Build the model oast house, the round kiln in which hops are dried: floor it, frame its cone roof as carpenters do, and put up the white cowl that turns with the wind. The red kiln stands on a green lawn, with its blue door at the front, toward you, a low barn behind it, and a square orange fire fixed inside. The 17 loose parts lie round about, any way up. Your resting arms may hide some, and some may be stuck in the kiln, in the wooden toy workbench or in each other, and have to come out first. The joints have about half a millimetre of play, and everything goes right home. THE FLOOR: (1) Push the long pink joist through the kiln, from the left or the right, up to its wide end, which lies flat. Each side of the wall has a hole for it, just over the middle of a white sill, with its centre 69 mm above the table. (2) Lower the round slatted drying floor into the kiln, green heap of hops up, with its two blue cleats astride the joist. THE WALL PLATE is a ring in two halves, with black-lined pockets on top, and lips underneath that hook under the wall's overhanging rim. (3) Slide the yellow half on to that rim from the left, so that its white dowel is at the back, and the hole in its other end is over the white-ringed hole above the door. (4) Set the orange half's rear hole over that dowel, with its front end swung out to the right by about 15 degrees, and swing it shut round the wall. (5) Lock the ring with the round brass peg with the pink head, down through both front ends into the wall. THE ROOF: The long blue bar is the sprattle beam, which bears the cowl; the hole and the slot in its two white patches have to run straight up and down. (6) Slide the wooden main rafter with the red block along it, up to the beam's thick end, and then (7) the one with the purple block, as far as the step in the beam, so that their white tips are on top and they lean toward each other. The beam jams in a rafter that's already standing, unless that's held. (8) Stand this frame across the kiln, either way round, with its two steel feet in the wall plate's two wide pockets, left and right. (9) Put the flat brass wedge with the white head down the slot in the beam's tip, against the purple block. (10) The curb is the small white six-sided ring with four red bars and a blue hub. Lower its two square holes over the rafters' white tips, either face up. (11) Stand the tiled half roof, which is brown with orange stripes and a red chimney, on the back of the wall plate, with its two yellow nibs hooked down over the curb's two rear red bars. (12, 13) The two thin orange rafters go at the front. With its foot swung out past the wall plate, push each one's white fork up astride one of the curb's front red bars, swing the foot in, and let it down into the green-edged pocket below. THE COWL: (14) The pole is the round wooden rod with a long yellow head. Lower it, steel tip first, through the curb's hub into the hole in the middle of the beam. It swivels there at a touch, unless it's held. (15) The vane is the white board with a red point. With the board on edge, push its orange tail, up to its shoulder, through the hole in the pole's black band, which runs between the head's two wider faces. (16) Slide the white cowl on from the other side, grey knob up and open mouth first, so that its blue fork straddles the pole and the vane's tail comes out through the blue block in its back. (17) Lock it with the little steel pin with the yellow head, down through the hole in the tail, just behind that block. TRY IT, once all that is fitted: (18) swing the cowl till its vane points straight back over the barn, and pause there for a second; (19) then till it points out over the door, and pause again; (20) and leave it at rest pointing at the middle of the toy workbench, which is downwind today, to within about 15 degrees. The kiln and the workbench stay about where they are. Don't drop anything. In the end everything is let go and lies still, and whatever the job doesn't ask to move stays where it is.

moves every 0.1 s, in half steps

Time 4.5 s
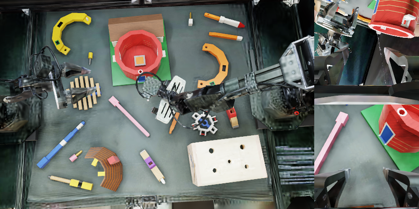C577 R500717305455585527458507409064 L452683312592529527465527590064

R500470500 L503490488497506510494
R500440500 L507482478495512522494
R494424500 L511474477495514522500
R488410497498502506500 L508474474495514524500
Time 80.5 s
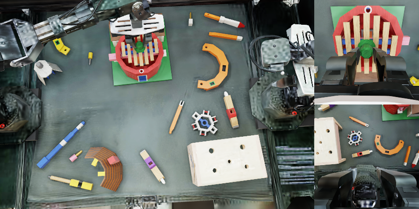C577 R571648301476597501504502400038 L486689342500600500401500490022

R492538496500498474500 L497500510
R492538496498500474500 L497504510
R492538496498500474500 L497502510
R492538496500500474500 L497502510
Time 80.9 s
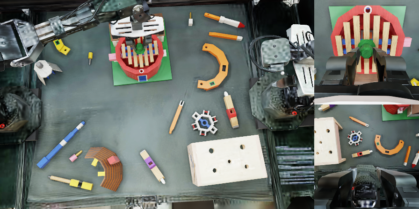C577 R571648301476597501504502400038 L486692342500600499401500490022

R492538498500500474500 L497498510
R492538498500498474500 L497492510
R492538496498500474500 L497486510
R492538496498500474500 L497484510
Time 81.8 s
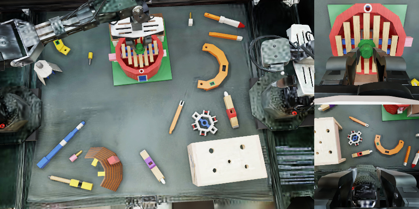C577 R571648301476597501504502400038 L486693343500600500401500489022

R492538496500500474500 L500486504
R492538498500500474500 L500486504
R492538498500500474500 L500486504
R492538496498500474500 L500486504
R492538496498500474500 L500486504
R492538496500500474500 L500488504
R492538496500500474500 L500488504
R492538496500498474500 L500492502
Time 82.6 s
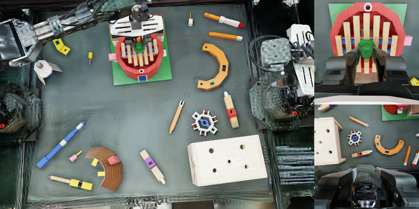C577 R571648301476597501504502400038 L485692343501600501401501489022

R492538496498500474500 L500494502
R492538496498500474500
R492538496500500474500
R492538498500500474500
R492538498500500474500
R492538496498500474500 L498504500498500502490
R492538496498498474500 L496510498
R492538496500500474500 L496510500
R492538498500500474500 L498508498
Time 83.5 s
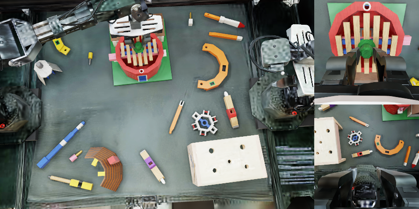C577 R571648301476597501504502400038 L485692343500600500401500488022

R492538498500500474500 L498506496
R492538496498500474500 L498506498
R492538496498500474500 L500506498
R492538496498500474500 L500504498
R492538496500500474500 L500508498
R492538498500500474500 L500512498
R492538496500498474500 L500514498
R492538496500500474500 L500516498
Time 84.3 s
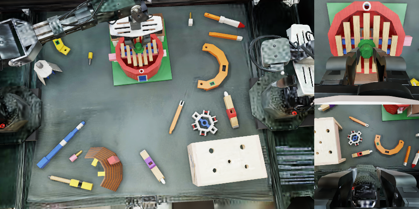C577 R571648301476597501504502400038 L485693343500600500401500488022

R492538496500500474500 L498516498
R492538496498500474500 L498518496
R492538496498500474500 L498518498
R492538496498500474500 L500518498
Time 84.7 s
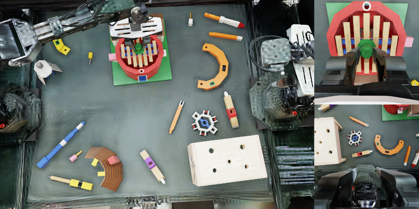C577 R571648301476597501504502400038 L485695343501600501401501488022

R492538498500500474500 L500520498
R492538498500500474500 L498524498
R492538496500500474500 L498528498
R492538496500500474500 L498530498
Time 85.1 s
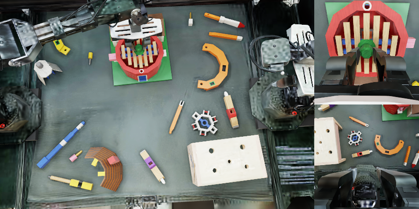C577 R571648301476597501504502400038 L485696343501600501401501488022

R492538496498500474500 L498528498
R492538496498500474500 L498530498
R492538496498498474500 L496534498
R492538498500500474500 L496534498
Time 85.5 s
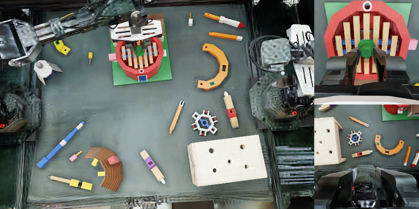C577 R571648301476597501504502400038 L485699343502600501401502488022

R492538498500500474500 L498528500
R492538496500500474500 L496524500
R492538496498500474500 L496522500
R492538498498500474500 L496522500
R492538496498500474500 L496522500
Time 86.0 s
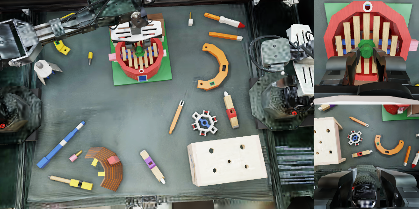C577 R571648301476597501504502400038 L485699343502600500401502488022

R492538496500500474500 L496522500
R492538496500500474500 L496522500
R492538496500500474500 L496522500
R492538496498500474500 L496522500
R492538496498500474500 L496522500
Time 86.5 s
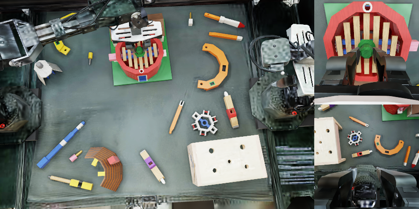C577 R571648301476597501504502400038 L485700343502600500401502489022

R492538496498500474500 L496518502
R492538498500500474500 L496512502
R492538498500500474500 L498504502
R492538496500500474500 L498504502
R492538496500500474500
R492538496498500474500 L498504502
R492538496498500474500 L498504502
R492538496498500474500 L498504502
R492538498500500474500 L498504502
R492538498500500474500 L498504502
R492538496500500474500
R492538496498500474500 L500502500500500500514
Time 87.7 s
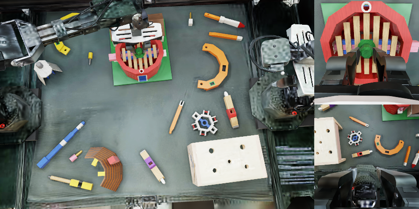C577 R571648301476597501504502400038 L485701343500600500401500489022

R492538496500500474500 L500504500500500502512
R492538496500500474500 L500502500498500500510
R492538496500500474500
R492538496498500474500 L502494496
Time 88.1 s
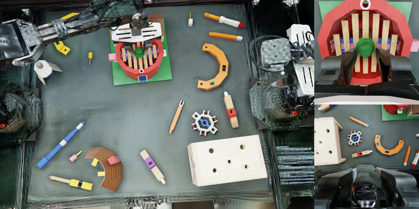C577 R571648301476597501504503400038 L484702344500600500401500488032

R492538496498500474500 L504496494
R492538498500500474500 L504496494
R492538498500500474500 L502496494
R492538498500500474500 L504496494
R492538496498500474500 L504496494
R492538496498500474500 L502496494
R492538496500500474500 L504496494
R492538498500500474500 L504496494
R492538496500498474500 L502496494
R492538496498500474500 L504496494
R492538496498500474500 L504496494
R492538496500500474500 L504496494
R492538496500500474500 L504494494
R492538496500498474500 L502496494
R492538496498500474500 L502496494
R492538496498500474500 L504496496
R508564496499500454500 L504496496
R550612497501500410500 L502496494
R592640497502500370500 L502496494
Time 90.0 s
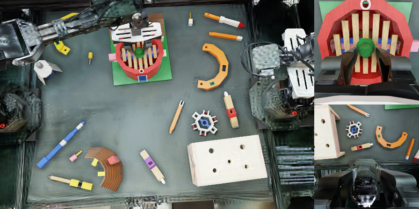C577 R575656302496600502504502400038 L484702344500600499401500488032

R598618498501500374500 L502496494
R566572498501500414500 L504496496
R536540496499500448500 L504496496
R518530495498500464500 L502496496
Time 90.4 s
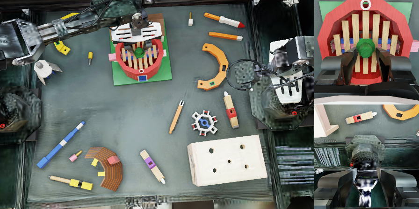C577 R584665302528596503504501400038 L484702344500600499401500488032

R516526495498500468500 L502496496
R514526495498500468500 L502496496
R514526495498500468500 L504496496
R512526497500500470500 L502496496
R512524497500500470500 L502496496
R514526497500500468500 L502496496
R512524495498500470500 L502496496
R512524495498500470500 L502496496
R512524497500500470500 L502496496
R512526497500500470500 L502496496
R512524497500500470500 L502496498
R512524497498500470500 L502478498
R514526497498500468500 L504460498
R514526495498500468500 L500438506502504498500
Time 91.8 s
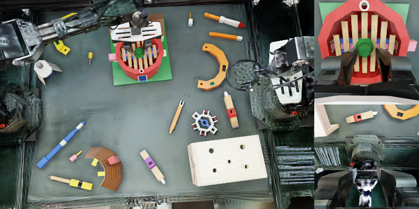C577 R584665302528596502505501400038 L484700343499600498401498489032

R512524497500500470500 L497422514502506496500
R512524497500500470500 L478438535504516496505
R512526497500500470500 L459460556504524496505
R512524497498500470500 L450478567502526496500
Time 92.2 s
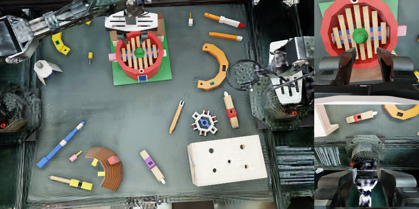C577 R584665302528596502505501400038 L480692348500600499400500502036

R512524497498500470500 L442482567502526498500
R514526495500500468500 L438482562502526498500
R512524497500500470500 L441480555502526498500
R514526497498500470500 L439478552502526500508
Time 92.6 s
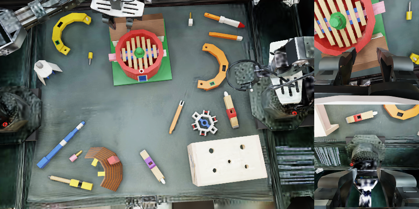C577 R584665302528596503505501400038 L470689358500600499402500520037

R512526497498500470500 L433478552502528500508
R512524495498500468500 L435478548502528500500
R512524497500500468500 L433478548502526498500
R512524497500500470500 L429482546502528500500
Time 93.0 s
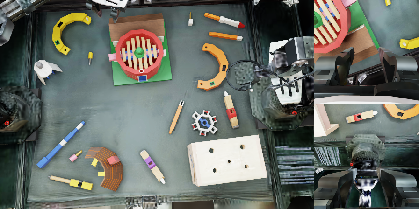C577 R584665302529596503505501400038 L459686366500600500408500538043

R512524497500500470500 L433482542502526500500
R512524497498500470500 L432486540502526500507
R512524497498500470500 L428490540500530500507
R512524497498500470500 L432494536500526500505
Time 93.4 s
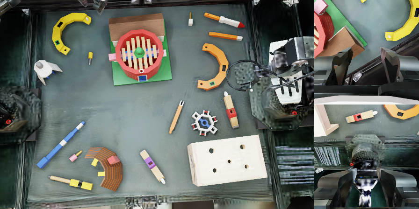C577 R584665302529596503505501400038 L447684373499600500417500555049

R512524497500500470500 L430502536500526500500
R512524497500500470500 L428508536502528498500
R512524495498500470500 L434510532502526498500
R512524497498500470500 L434520530502524500500
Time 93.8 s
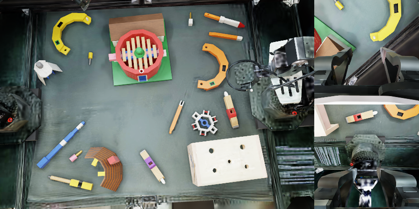C577 R584665302529596503505501400038 L435686379500600500428500570050

R512524497500500470500 L436528528502528500500
R512524497500500470500 L436532528502526500500
R512524497500500470500 L436540524500524500500
R512524497498500470500 L437550522500524500500
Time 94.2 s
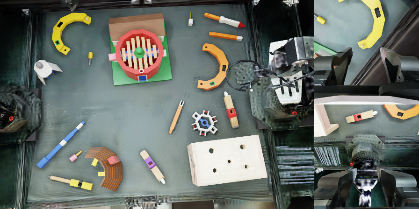C577 R584665302529596503505501400038 L424692383499600500442500581050

R512524497498500470500 L441552519500524500500
R512524497500502470500 L459536514502514498500
R512524497500500470500 L471536510502508498500
R512524495498500470500 L482538505500506498500
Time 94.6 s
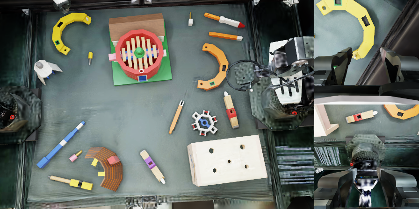C577 R584665302529596503505501400038 L417699385500600500450499587050

R512524497498500470500 L484540503500506500500
R512524497500500470500 L486534503
R512524497500500470500 L492534502
R512524497498500470500 L494532500
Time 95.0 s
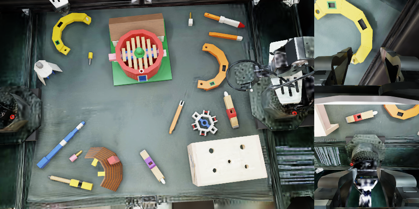C577 R584665302529596503505501400038 L416703385500600501452499588050

R512524497498500470500 L496530500
R512524495500500470500 L498528500
R512524497500500470500 L496528500
R512524497500500470500 L496528500
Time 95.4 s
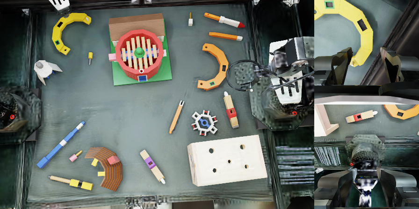C577 R584665302529596503505501400038 L416706386500600501453499588050

R512524497498500470500 L496526500
R512524497498500470500 L496520500
R512524497498500470500 L496514500
R512524497500500470500 L496512498
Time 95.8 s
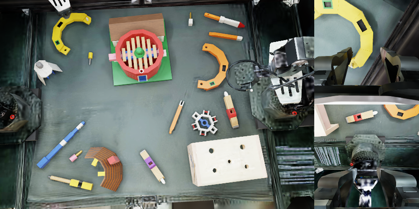C577 R584665302529596503505501400038 L416708386500600501453499588050

R512524497500500470500 L496510498
R512524497498500470500 L496510498
R512524497498500470500 L496510500
R512524495500500470500 L496510500
R512524497500500470500 L498510500
R512524497498500470500 L496510500
R512524497498502470500 L496510498
R512524497498500470500 L496510500
R512524497500500470500 L496510500
R512524497500500470500 L496508500
R512524497498500470500 L496508500
R512524497498502470500 L496508500
R512524497498500470500 L496522500
R512524497500500470500 L498538498
R512524497500502470500 L498542498
R512524497498500470500 L498538498
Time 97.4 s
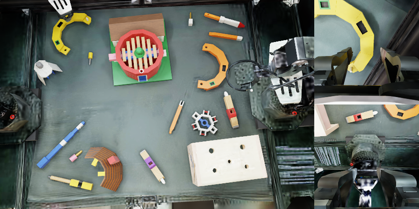C577 R584665302529596503505501400038 L415713385500600501453499588050

R512524497498500470500 L498534498
R512524497500502470500 L498522500
R512524497500502470500 L498520498
R512524497498500470500 L498520498
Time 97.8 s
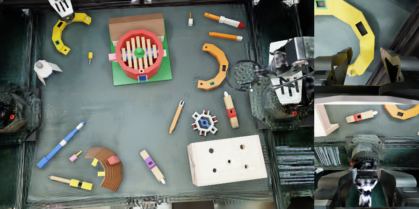C577 R584665302529596503505501400038 L416715385500600501453499588050

R512524497498500470500 L498524498
R512524497498500470500 L498526498
R512524497500500470500 L498522498
R512524497500500470500 L498516498
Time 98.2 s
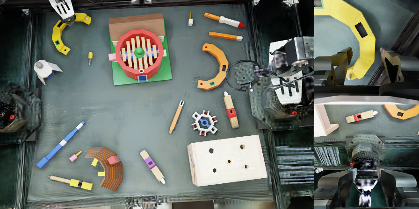C577 R584665302529596503505501400038 L416719385500600501453499588050

R512524497498500470500 L496510498
R512524497498502470500 L496508496
R512524497500502470500 L498506498
R512524497500502470500 L498508498
R512524497500500470500 L498506498
R512524497498500470500 L498506498
R512524497498500470500 L498506498
R512524497498500470500 L498506498
R512524497500500470500 L498506500
R512524497500502470500 L498504500
R512524497498500470500 L498504500
R512524497498500470500 L498504500
R512524497500502470500 L498504500
R512524497500502470500
R512524497498500470500
R512524497498500470500
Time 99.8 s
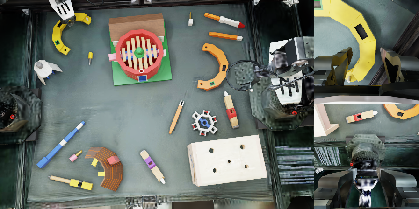C577 R584665302529596503505501400038 L415720385500600500452500588050

R512524497498500470500
R512524497500500470500
R512524497500502470500
R512524497498500470500 L500500500500500500460
R512524497498500470500 L500500500500500500460
R512524497500502470500 L500500500500500500462
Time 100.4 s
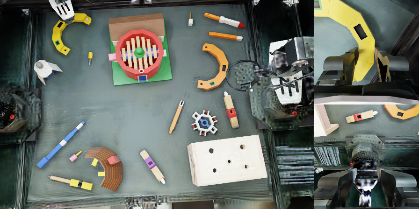C577 R584665302529596503505501400038 L415720385500600500453499588027

R512524497500502470500 L500500500500500500473
R512524497498500470500 L500500500500500500473
R512524497498500470500 L500500500500500500473
R512524497498500470500
R512524497500500470500
R512524497500500470500
R512524497498500470500
R512524497498502470500
R512524497500502470500
R512524497500500470500
R512524497500500470500
R512524497498500470500
R512524497498502470500
R512524497500502470500
R512524497500502470500
R512524497500500470500
R512524497498500470500 L500482500
R512524497498500470500 L500466498
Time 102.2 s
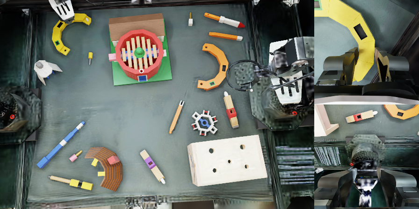C577 R584665302529596503505501400038 L415720385499600499453500588027

R512524497498500470500 L502446500
R512524497500500470500 L506426506
R512524497500502470500 L530418502504492496490
R512524497498500470500 L552416493506484496490
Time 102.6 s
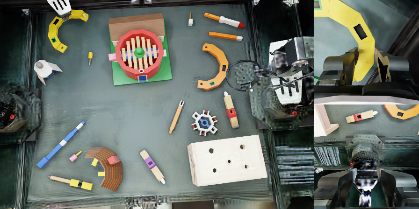C577 R584665302529596503505501400038 L415711384498600498448501586027

R512524497498500470500 L571430480506480496490
R512524497500502470500 L586440471504480496490
R512524497500502470500 L584450469504480496490
R512524497500500470500 L578452467504480498490
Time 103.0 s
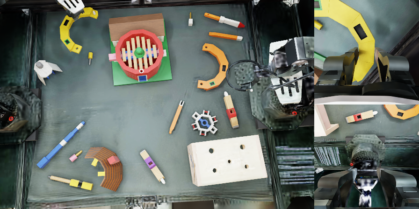C577 R584665302529596503505501400038 L427704378498600498436500577027

R512524497498500470500 L578450465504480496490
R512524497498500470500 L574450464504480496490
R512524497498500470500 L574448460506480496490
R512524497500500470500 L573448456504478496490
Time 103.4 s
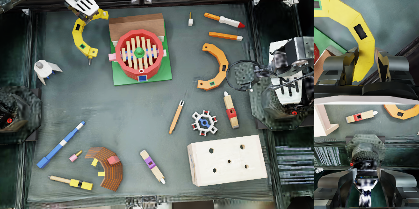C577 R584665302529596503505501400038 L438699371498600498425500566027

R512524497500500470500 L573448456504480496490
R512524497498500470500 L569450454504480496490
R512524497498502470500 L565450450504478496490
R512524497500502470500 L563450448504480496490
